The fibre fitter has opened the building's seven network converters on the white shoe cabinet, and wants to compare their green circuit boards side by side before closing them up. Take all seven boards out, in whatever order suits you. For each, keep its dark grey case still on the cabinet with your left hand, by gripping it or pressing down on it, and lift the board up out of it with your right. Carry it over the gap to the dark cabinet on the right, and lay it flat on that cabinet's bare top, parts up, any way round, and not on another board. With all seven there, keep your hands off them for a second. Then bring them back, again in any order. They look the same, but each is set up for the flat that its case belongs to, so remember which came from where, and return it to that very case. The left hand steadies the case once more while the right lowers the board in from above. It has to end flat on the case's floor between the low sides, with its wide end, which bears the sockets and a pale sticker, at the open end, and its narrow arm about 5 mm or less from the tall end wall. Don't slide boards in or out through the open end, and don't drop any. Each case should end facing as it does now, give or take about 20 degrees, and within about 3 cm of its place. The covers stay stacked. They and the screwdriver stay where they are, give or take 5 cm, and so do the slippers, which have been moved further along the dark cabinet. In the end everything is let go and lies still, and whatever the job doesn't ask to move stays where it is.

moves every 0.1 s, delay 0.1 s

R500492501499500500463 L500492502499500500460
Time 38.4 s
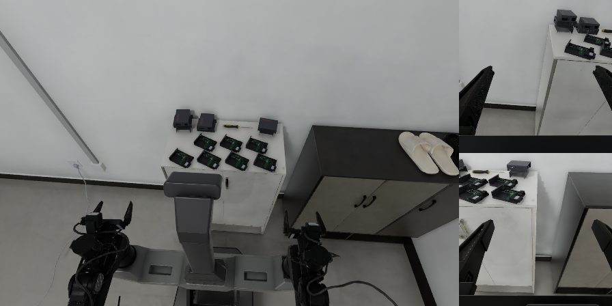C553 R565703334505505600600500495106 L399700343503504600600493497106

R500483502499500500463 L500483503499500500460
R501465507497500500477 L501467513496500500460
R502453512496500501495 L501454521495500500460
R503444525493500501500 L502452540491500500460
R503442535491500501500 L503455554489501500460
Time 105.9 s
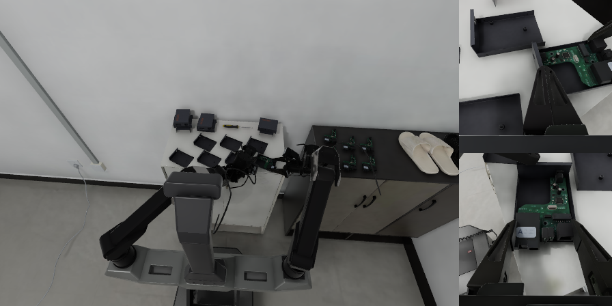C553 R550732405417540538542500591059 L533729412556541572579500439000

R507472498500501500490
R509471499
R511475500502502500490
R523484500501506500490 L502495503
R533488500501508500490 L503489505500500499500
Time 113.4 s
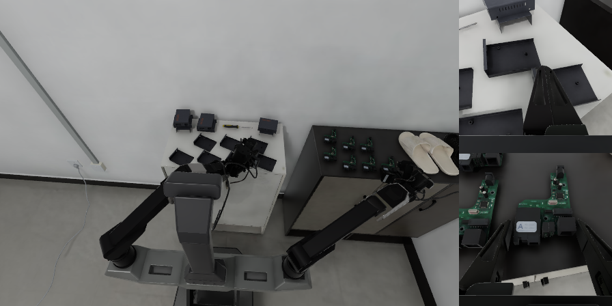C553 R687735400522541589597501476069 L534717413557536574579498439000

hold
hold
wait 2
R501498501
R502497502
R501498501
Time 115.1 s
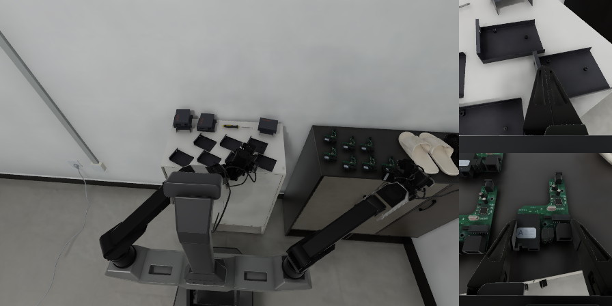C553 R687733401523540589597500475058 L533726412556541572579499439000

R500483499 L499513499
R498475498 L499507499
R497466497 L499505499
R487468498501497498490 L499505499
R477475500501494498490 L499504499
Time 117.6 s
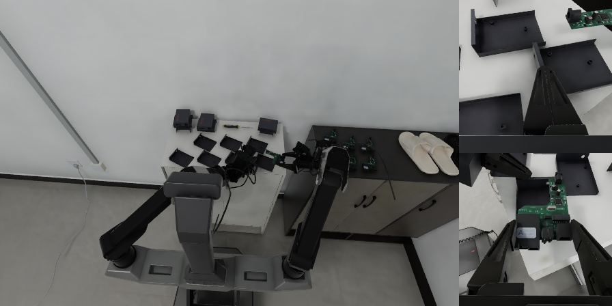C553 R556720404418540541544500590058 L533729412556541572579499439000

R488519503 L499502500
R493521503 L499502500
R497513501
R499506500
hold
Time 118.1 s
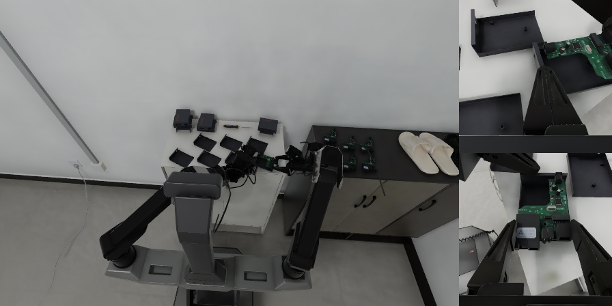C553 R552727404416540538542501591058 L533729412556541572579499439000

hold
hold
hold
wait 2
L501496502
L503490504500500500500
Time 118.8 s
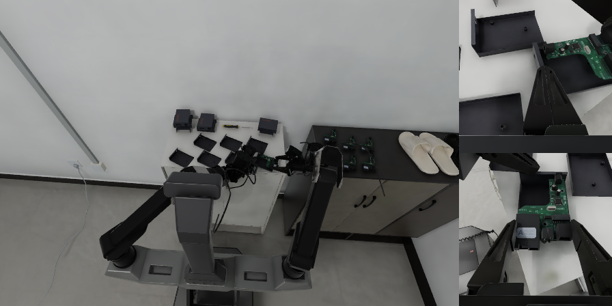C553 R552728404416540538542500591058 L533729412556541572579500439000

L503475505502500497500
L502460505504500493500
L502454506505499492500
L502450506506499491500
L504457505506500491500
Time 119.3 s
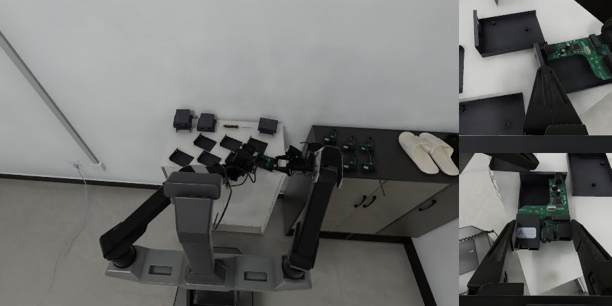C553 R552728404416540538542500591058 L532727412555543572579500439000

L504464505505500492500
L503469505504499493500
L503471505504499493500
L503472504504500494500
L503471504504500494500
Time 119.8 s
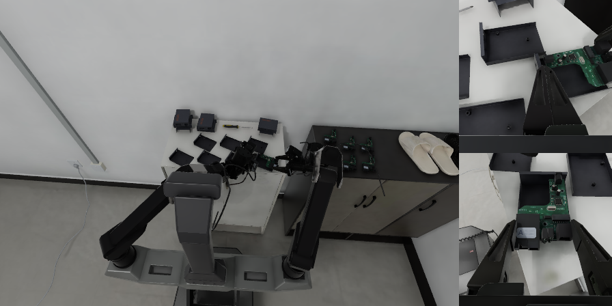C553 R552728404416540538542500591058 L532723412556541572579499439000

L502478503503499495500
L502484503502500496500
L501493501
L500498501
hold
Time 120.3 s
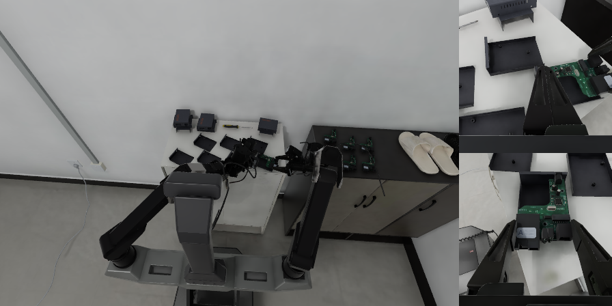C553 R552728404416540538542500591058 L533717413557537573579498439000

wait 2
L501506499500500501500
L501513498499500502500
L501523496498500503500
L501532494497500505500
L501530494497500505500
L501526494498500504500
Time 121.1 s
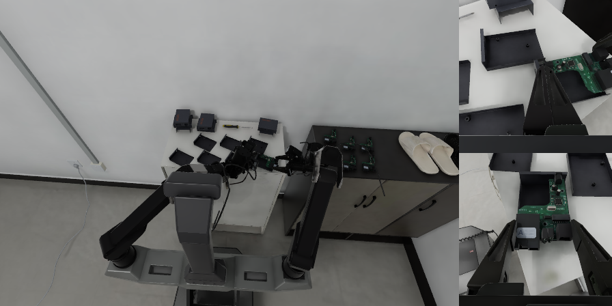C553 R552728404416540538542500591058 L533723413556539573579498439000

L501518495498500503500
L500515496
L501510497
L501506497
L501505497
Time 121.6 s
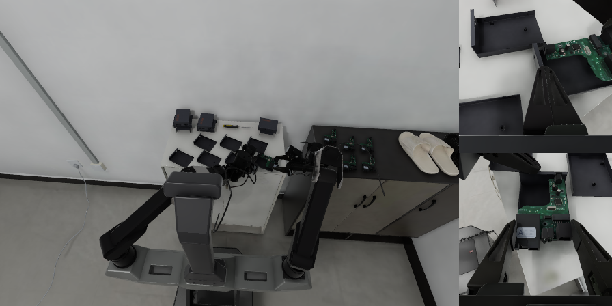C553 R552728404416540538542500591058 L533729412555542572579500439000

L501505497
L501505498
L501505498
L500505497
L500505497
L500504498
L500503499
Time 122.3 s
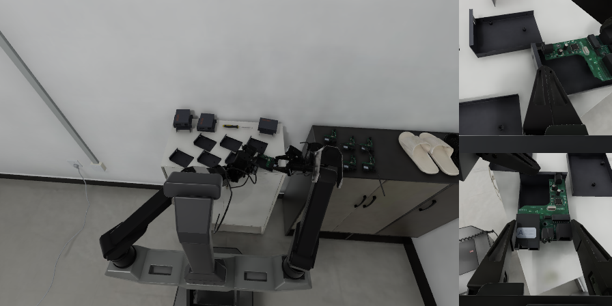C553 R552728404416540538542500591058 L533729412555542572580499439000

L500503500
L499503500
L499503500
L499503500
L499503500
L499503500
L499503500
L499502500
L499502500
L499502500
L499502500
L499502500
R500504500 L499502500
R499508501500501500490 L500501500
R498510501
R496512501
R494510501
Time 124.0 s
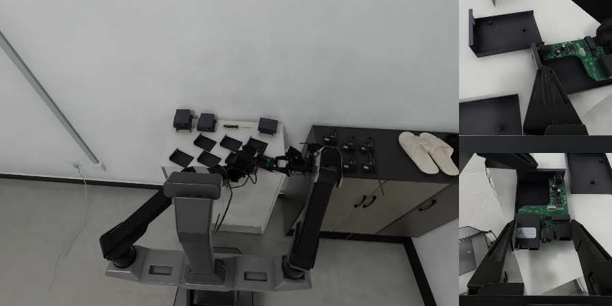C553 R552730405417539540543499590058 L533729412555542572580499439000

R493509502
R495505501
R497503499
R499501499
hold
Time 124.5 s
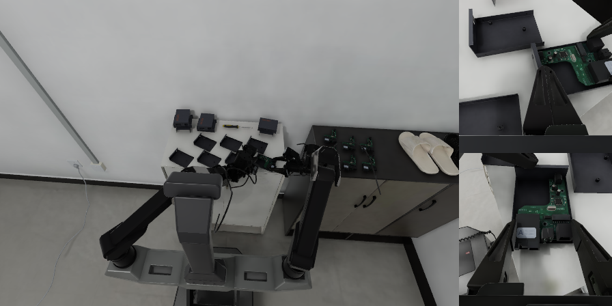C553 R550732406417539539543499590058 L533729412555542572579500439000

R499501499500500500514
R499501499500500500512
R499501499499500500508
hold
hold
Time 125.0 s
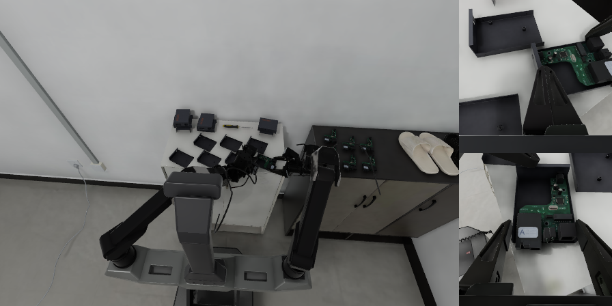C553 R550732406417540539543500590069 L533729412555542572580500439000

hold
R501493501502500499500
R501486501504500499500
R505476499502500500500 L501495502
R509470497499501500500 L503490504501500499500
R517475501499503500500 L502477504503500496500
R522482504501505500500 L502463503504500494500
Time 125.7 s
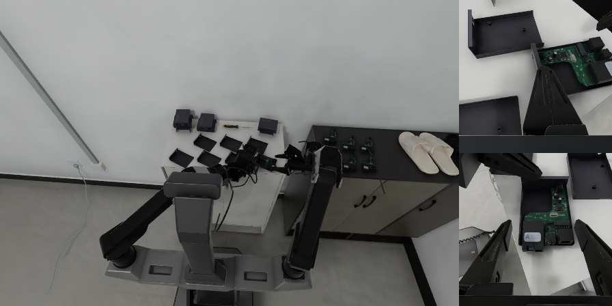C553 R551725405417541539543501590069 L534729412555543572580500439000

R535489507501510500500 L501454504504500493500
R546491508501513500500 L501449506505500492500
R561492511501518500500 L498453515506500491500
R569493513501522500500 L494461523506500492500
R573495513501524499500 L487467537507500492500
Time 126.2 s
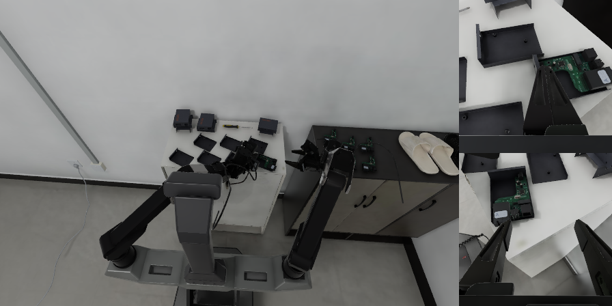C553 R568721408425540552558502582069 L533723413556541572579499438000

R573496513501524499500 L484470546508501492500
R573497513501524499500 L482473549509500492500
R573500512501525499500 L483475548509500492500
R573501511501525499500 L489475535507500493500
R572502511500524499500 L492474524506499494500
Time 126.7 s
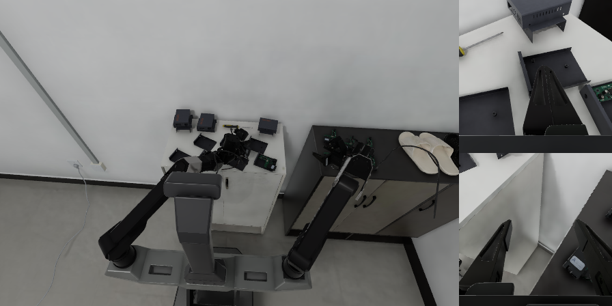C553 R606718416457540581589501546069 L526722433560533573577499437000

R572502511500524499500 L497472512506500495500
R572503511500524499500 L501470505505500495500
R572505511500523499500 L501471503505500495500
R571506511500522499500 L502472502505500495500
R568508511500521500500 L501472502504500495500
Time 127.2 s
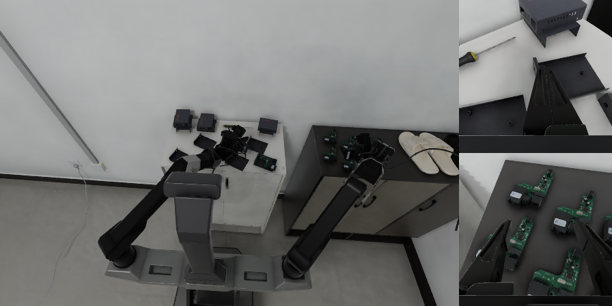C553 R641717423495540591600500505069 L524722437560532573577500437000

R566510510500520501500 L501471502504500495500
R554512508500515500500 L501479501504500497500
R543513505499511500500 L501484501503500498500
R527517504499506501500 L500493501
R517519504500503501500 L500498500
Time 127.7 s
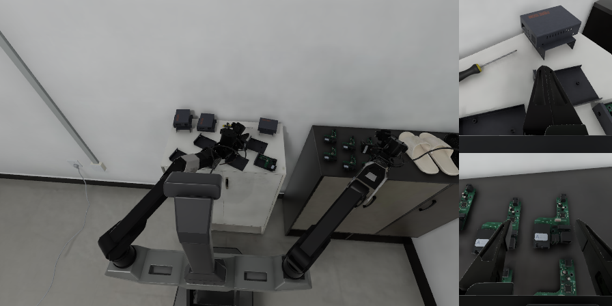C553 R667719428520540590598499478069 L524716438561527574577499437000

R509523503
R504524503
R502515502
R501506500
hold
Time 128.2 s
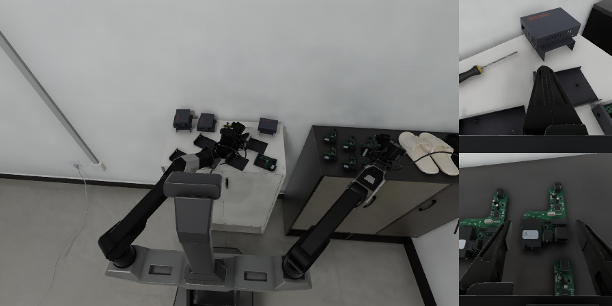C553 R670727429522541589597501476069 L524716438561527574577499437000

R502499500
R501498500
R501499499
hold
hold
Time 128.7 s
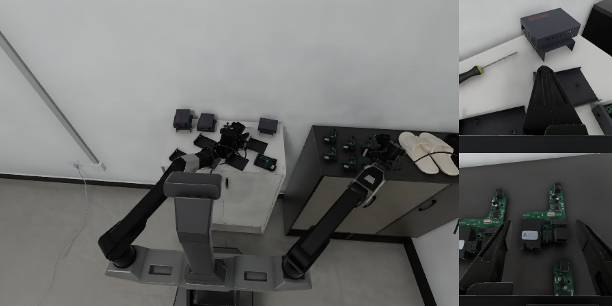C553 R671727429522541589597500476069 L524715438561527575577499437000

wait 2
R501507502
R502515504
R502519505500501500500
R502523504
R499516504
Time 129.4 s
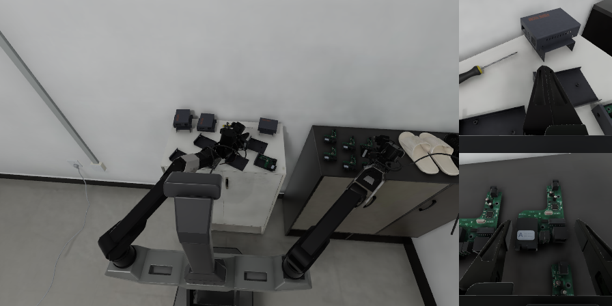C553 R672731430523540589597500475069 L524715438561527575577499437000

R499508502
R500503501
hold
hold
hold
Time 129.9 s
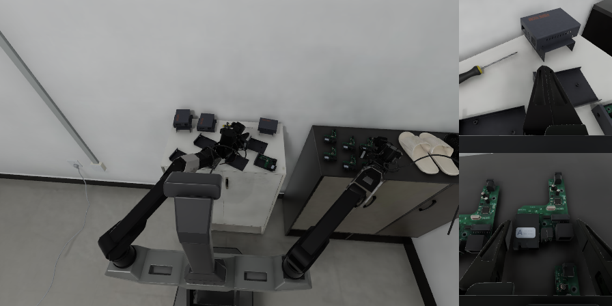C553 R672733431523540589597500475069 L524715438561527575577499437000

hold
R499500500500500500475 L500508500
R499501500500500500475 L500515500498500501500
R500500501500500500487 L500525500497500502500
R499501500499500500487 L500533500497500503500
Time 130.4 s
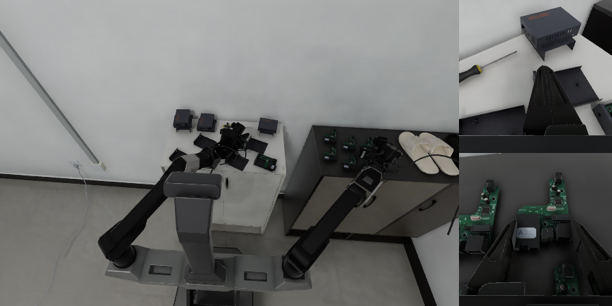C553 R672733431523540589597500475058 L524717438561527574577499437000

R499500500499500500487 L499533500497500503500
L499528500497500503500
R500493500 L499518500
R500485500501500499490 L499513499
R498475498 L499507500
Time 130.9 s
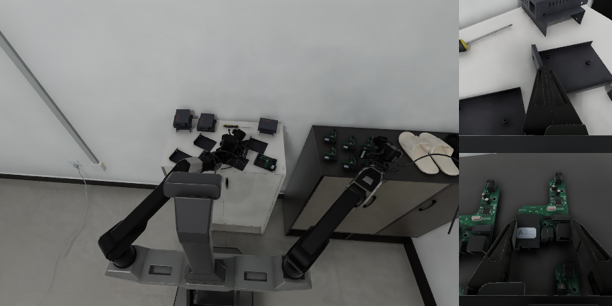C553 R672733431523541588597501475058 L524729437560532573577500437000

R497466497500499499490 L499505500
R488468498501497499490 L499504500
R481475500502495498490 L499504500
R462483500501489499490 L499504500
R448484501500485499490 L499504500
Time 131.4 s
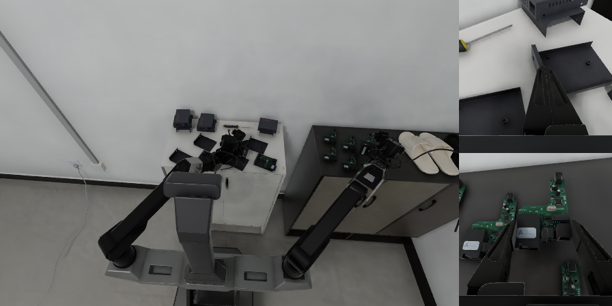C553 R665724430518541589598501480058 L524729437560531573577500437000

R436483501501481499490 L500503500
R429479502502478499490 L500503500
R428483501501478499490 L500503500
R427486501501477499490 L500504500
R427490501501476499490 L500504500
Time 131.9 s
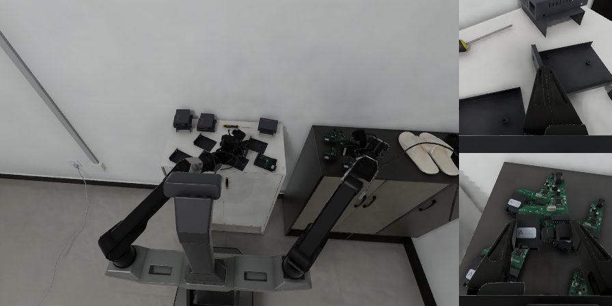C553 R637721430489541590599501511058 L524729437560531573577500437000

R427492500501476500490 L500503500
R427494500501477500490 L500503500
R427495500500476500490 L500503500
R426496501500476500490 L499502500
R427497501501476500490 L499503499
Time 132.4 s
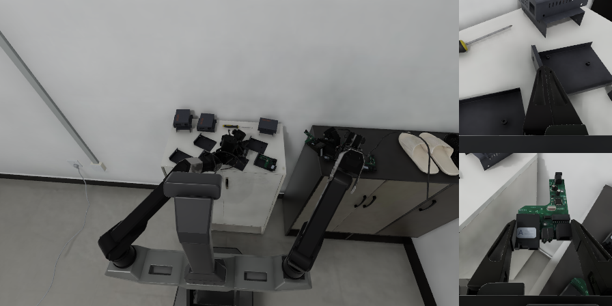C553 R597720429450541576584501555058 L525729437560531573577500437000

R427497501501476500490 L499502499
R427498501500477500490 L499502500
R429500501500478500490 L500502500
R431504500500479501490 L500502500
R444505501500484501490 L500502500
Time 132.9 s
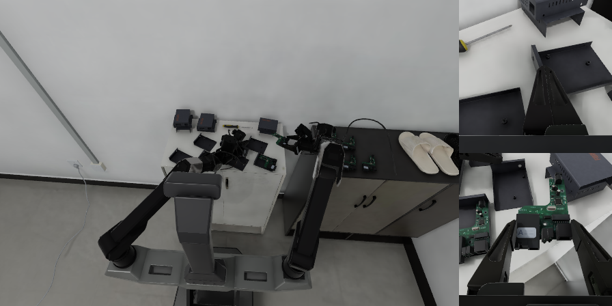C553 R562719429424541551556500583058 L525729437560531573577500437000

R456506501500488500490 L500502500
R471511501500492500490
R481517502500496500490 L500502500
R489520502
R493520502
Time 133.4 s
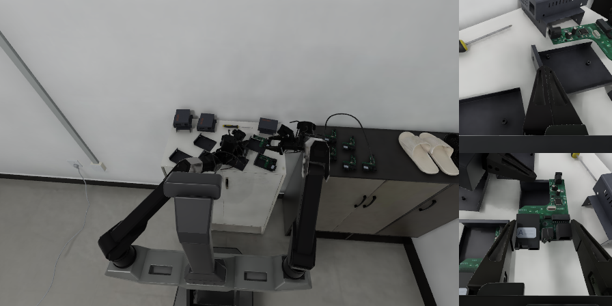C553 R545723430417540539542499591058 L525729437560531573577500437000

R497512501
R499505500
hold
hold
hold
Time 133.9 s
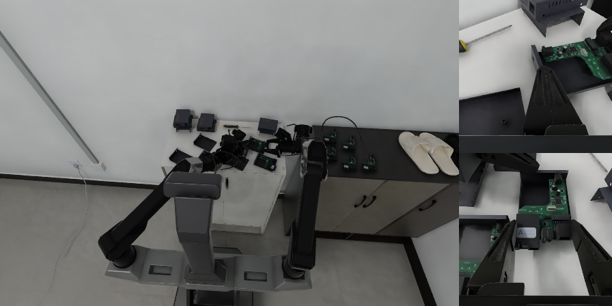C553 R544728430417540538542501591058 L525729437560531573577500437000

R500503501
R500507502500501500490
R497510502
R495510502
R494509502
R495508502
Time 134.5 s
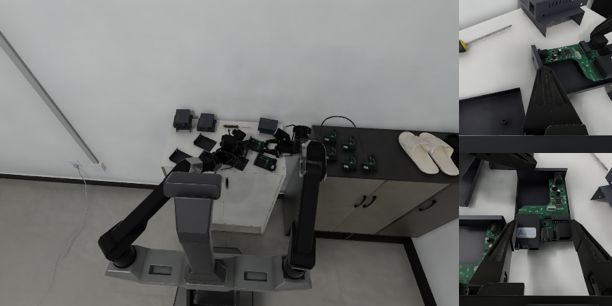C553 R543730431417540539543500590058 L525729437560531573577500437000

R497505501
R499503500
hold
hold
hold
R500501500500500500514
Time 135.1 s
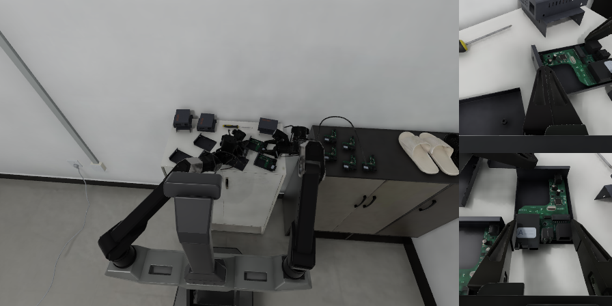C553 R542732431417540539543500590058 L525729437560531573577500437000

R500501500500500500512
R500500500500500500508
hold
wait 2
R500493500502500500500
R501485501503500500500
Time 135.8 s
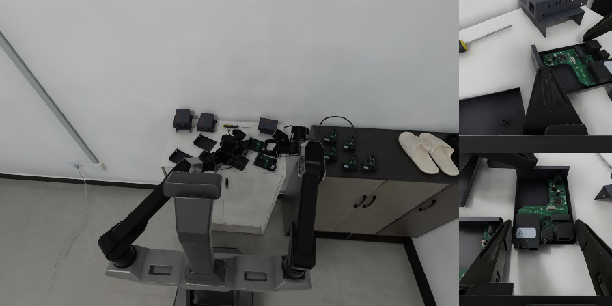C553 R542732431417540539543500590069 L525729437560531573577500437000

R505476498501501500500 L501496502
R510468496499501500500 L503491504
R518472494499504500500 L502478504502500498500
R527480494500507499500 L501464503505500495500
R542487488498514498500 L500455503506500494500
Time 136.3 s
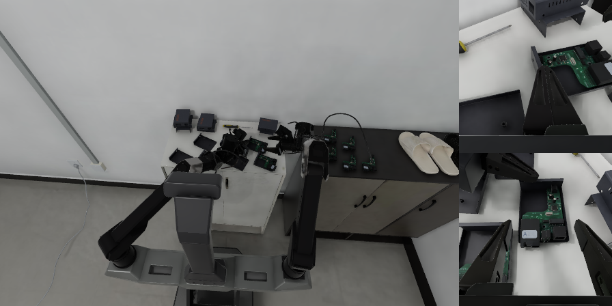C553 R544724430418541540544501590069 L525729438560533573577500436000

R554488485497520498500 L500446503507500493500
R566486481497525497500 L494449498505499494500
R572485479497528496500 L488455493504499495500
R574487477497530496500 L479463483500499498500
R574490476496530496500 L472467475497499501500
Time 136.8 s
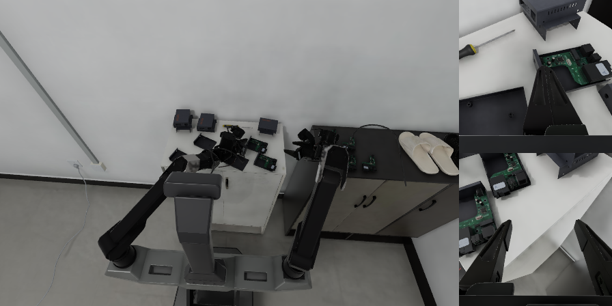C553 R574721422441549565576506565069 L521724434559536572577500436000

R573492476496530496500 L467466471495499503500
R573494477496531496500 L466466471494499503500
R573495476496531496500 L468470472495499503500
R573496476495530497500 L470474474497499502500
R571498476496528497500 L479475482499499499500
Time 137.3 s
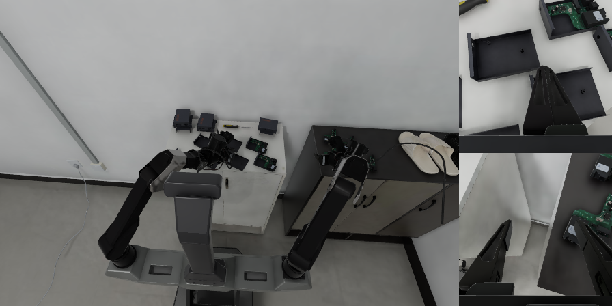C553 R609720411485559579599505515069 L505723419553555565578500437000

R570500477496526496500 L486475490501499498500
R558502481496521497500 L495474498504499496500
R547503485497516498500 L500475502505500495500
R529510491498509500500 L503474505505500495500
R518513496499505500500 L503472506505499494500
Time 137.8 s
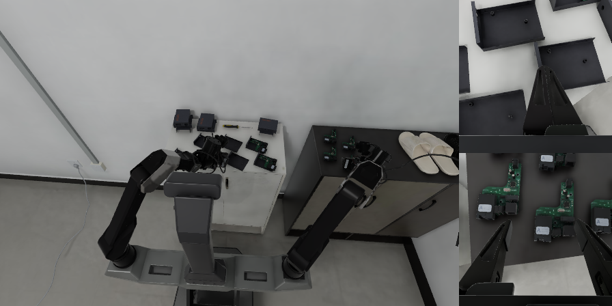C553 R637721403516564575598500479069 L499724414550560562578500438000

R510517500 L503472506505499494500
R505519503 L503473506506500494500
R502513502 L503479504505500496500
R500508500 L501488503502499498500
L501495501
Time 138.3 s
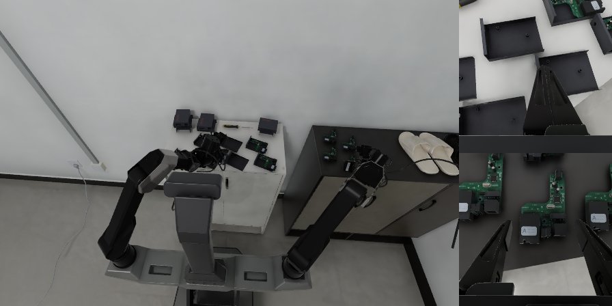C553 R641727403519564574597500476069 L500718415552556565578499438000

L501498500
hold
hold
R501507502
R501515504
R500519505
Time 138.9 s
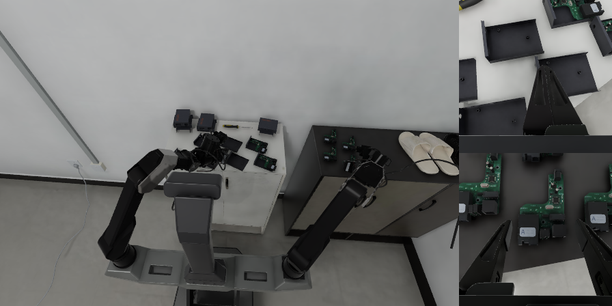C553 R642728403520563575597499475069 L500717415552555565579499438000

R499521504
R499513503
R499507501
R499502501
hold
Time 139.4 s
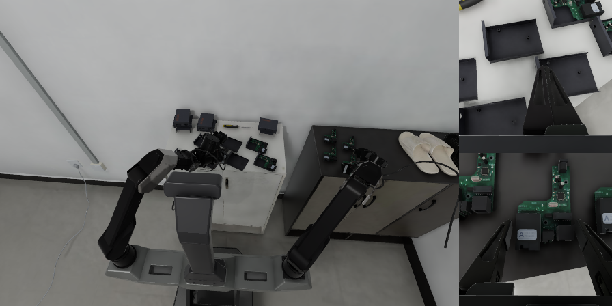C553 R642733405519564574597500475069 L500717415552555565579499438000

hold
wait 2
R500501500500500500476 L500506500
R500500500500500500476 L500512500499500501500
R500500500500500500486 L499522500497500503500
R500500500500500500487 L499532498496501504500
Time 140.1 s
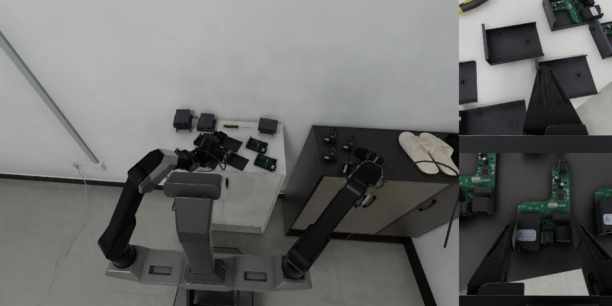C553 R642733405519564574597499475058 L500718415552555566579499438000

R500500500500500500487 L499528498497501503500
L498522498497500503500
R500493499 L499515499498500502500
R500485499501500499490 L499512499
R498476498501500500490 L499507499
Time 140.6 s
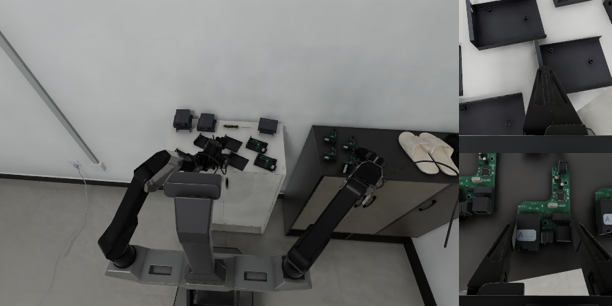C553 R641733405519564574597500475058 L500728415550559563579500438000

R497467497501499500490 L499506499
R490469499501497499490 L499504499
R483477501502495498490 L499504499
R465484502501490499490 L499504499
R450486502501486499490 L499503499
